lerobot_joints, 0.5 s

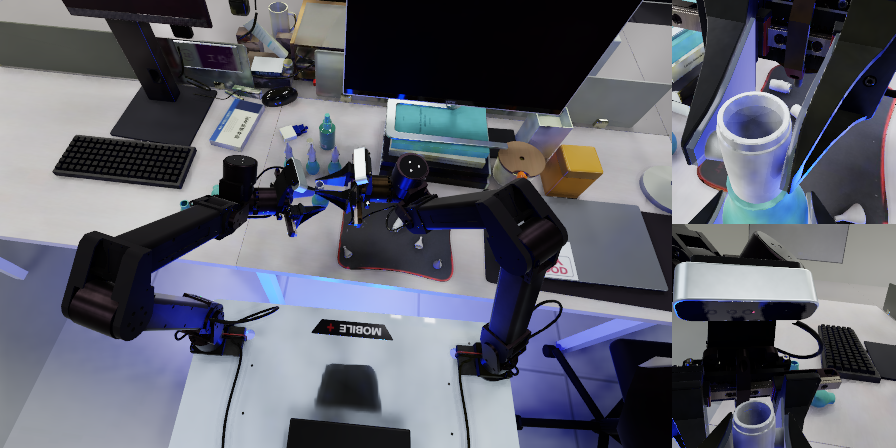R joints 36 109 54 63 -58 -1, 282 86 198, -8 99 7, 99 8 9, 23. L joints -15 71 33 9 51 28, 279 92 150, 30 -90 -32, -95 -32 0, 38. Camera -156 32 819, 49 2 -87, 7 -100 1
{"right_j1.pos": 36.4, "right_j2.pos": 108.7, "right_j3.pos": 54.3, "right_j4.pos": 62.8, "right_j5.pos": -57.8, "right_j6.pos": -0.6, "right_grip.pos": 27, "left_j1.pos": -14.5, "left_j2.pos": 70.9, "left_j3.pos": 33.3, "left_j4.pos": 8.6, "left_j5.pos": 51.5, "left_j6.pos": 27.5, "left_grip.pos": 43}

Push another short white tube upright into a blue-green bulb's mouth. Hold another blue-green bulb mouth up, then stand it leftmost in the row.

{"right_j1.pos": 36.2, "right_j2.pos": 109.1, "right_j3.pos": 54.8, "right_j4.pos": 61.9, "right_j5.pos": -58.5, "right_j6.pos": 2.1, "right_grip.pos": 0, "left_j1.pos": -14.5, "left_j2.pos": 70.9, "left_j3.pos": 33.3, "left_j4.pos": 8.5, "left_j5.pos": 51.3, "left_j6.pos": 27.5, "left_grip.pos": 0}
